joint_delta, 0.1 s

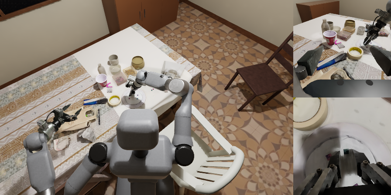R joints -129 -86 78 68 94 -30 -33, 565 138 22, 7 41 -91, 99 -17 0, 26. L joints 135 -52 -122 -120 -74 26 50, 301 452 265, 89 -38 -27, -38 -92 4, 88. Camera -186 -44 1168, 53 3 -85, 3 -100 -1

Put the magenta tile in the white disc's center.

R504499500498500496495502
